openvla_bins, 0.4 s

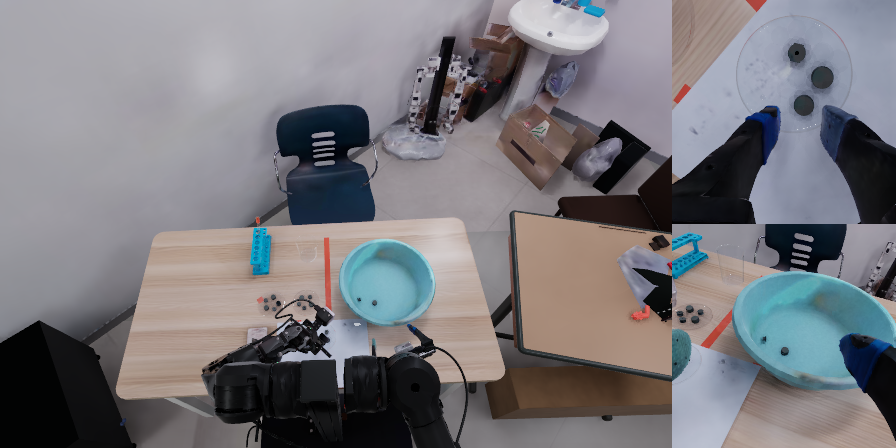R 149 292 1020, -31 -67 67, 93 -36 8, 94. L -56 356 1197, 25 30 92, 73 56 -38, 25. Camera 1238, -2 -56 -83

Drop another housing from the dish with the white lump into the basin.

128 128 128 128 128 128 255 129 128 128 128 128 128 69
